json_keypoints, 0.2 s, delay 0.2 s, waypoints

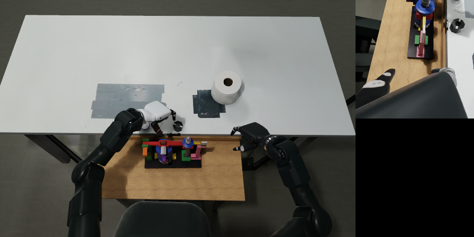R 464 -237 174, -8 64 -77, 99 13 0, 54, tips -16 76 196, -9 142 189, -19 101 133, -40 110 125, -61 122 120. L 526 23 162, -38 -52 -76, 77 -63 5, 66, tips 62 73 159, 54 171 157, 50 112 118, 72 114 107, 94 120 97. Camera 77 -37 1145, 44 2 -90, 5 -100 0
{"right": {"points": [473.7, -313.8, 266.1, 427.1, -241.8, 174.4, 500.5, -232.5, 174.2], "thumb": [-15.6, 75.6, 196.0], "index": [-8.7, 141.8, 188.5], "middle": [-18.6, 100.6, 133.4], "ring": [-40.0, 109.8, 125.4], "little": [-60.8, 122.2, 120.1]}, "left": {"points": [571.0, 85.2, 254.0, 559.0, -4.6, 164.3, 492.3, 49.8, 160.2], "thumb": [61.6, 73.2, 158.7], "index": [54.4, 170.6, 156.7], "middle": [50.3, 112.0, 117.9], "ring": [71.8, 114.1, 107.0], "little": [94.1, 119.6, 96.7]}}

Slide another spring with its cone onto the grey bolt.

{"right": {"points": [473.1, -314.8, 264.9, 424.1, -241.8, 174.1, 502.9, -232.2, 174.0], "thumb": [-15.7, 77.0, 195.9], "index": [-8.8, 140.9, 188.4]}, "left": {"points": [585.9, 111.1, 234.1, 572.9, 21.0, 143.5, 503.2, 80.3, 140.8], "thumb": [61.6, 73.3, 158.7], "middle": [50.3, 112.0, 117.8], "ring": [71.7, 114.1, 106.9]}}
